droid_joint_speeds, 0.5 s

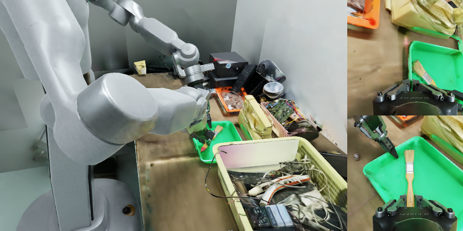R joints -32 40 -47 98 56 -33 8, 437 -115 14, 40 38 -83, 70 -72 0, 17. L joints 24 -55 47 -77 -115 32 -19, 488 -14 15, 19 -58 -79, -11 -81 57, 5. Camera 152 -798 600, 20 82 -54, 97 -23 0

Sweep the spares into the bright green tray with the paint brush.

[0.03, -0.06, 0.04, 0.12, 0.06, -0.09, 0.02, 1.00, 0.00, 0.01, -0.01, -0.01, 0.00, 0.01, 0.01, 1.00]
